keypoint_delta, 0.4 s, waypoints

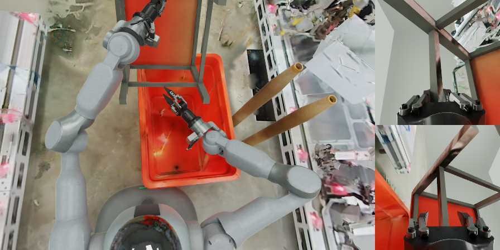R 53 891 421, -69 4 73, 2 -100 7, 59. L 43 599 691, 47 -8 88, 0 100 10, 23. Camera 1533, 16 94 29, 99 -17 0

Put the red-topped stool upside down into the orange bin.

R469500559499495500497504497 L500500500500477498500522502
